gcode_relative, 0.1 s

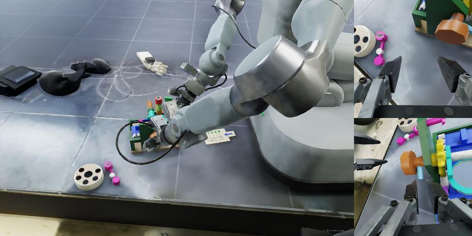R 390 51 134, 58 41 -70, 25 -91 -33, 16. L 452 165 131, 45 -43 -78, -82 -54 -17, 54. Camera 368 863 873, -1 -76 -65, -100 2 0

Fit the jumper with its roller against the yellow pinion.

T1 G91 G1 X0.0 Y0.0 Z0.0 A0.0 B0.0 C0.0 S15.3
T2 G91 G1 X10.0 Y6.6 Z-6.2 A-0.4 B1.1 C3.5 S48.9
